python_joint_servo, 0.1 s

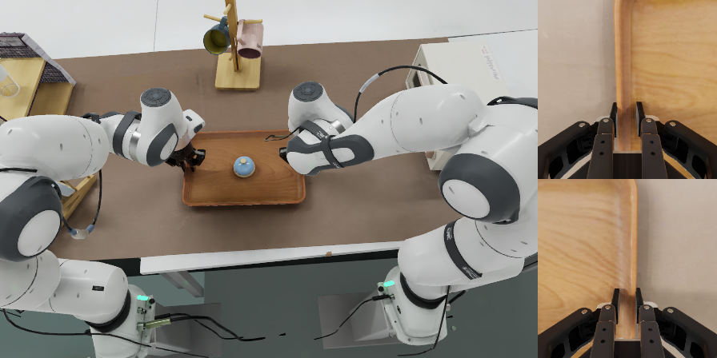R joints -2 1 38 -142 -1 141 43, 368 -131 36, -1 0 -100, -6 -100 0, 21. L joints -15 -5 -19 -149 -3 145 -23, 389 219 30, 0 -1 -100, -6 -100 1, 24. Camera -183 -15 1042, 45 -1 -89, -7 -100 -2
right.servo_j([-0.026, 0.009, 0.667, -2.476, -0.024, 2.469, 0.743])
right.gripper.move(0.021)
left.servo_j([-0.261, -0.084, -0.336, -2.592, -0.054, 2.528, -0.395])
left.gripper.move(0.024)

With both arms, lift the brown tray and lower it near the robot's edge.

right.servo_j([-0.026, 0.053, 0.665, -2.469, -0.084, 2.502, 0.804])
right.gripper.move(0.000)
left.servo_j([-0.258, -0.044, -0.340, -2.575, -0.018, 2.551, -0.413])
left.gripper.move(0.000)
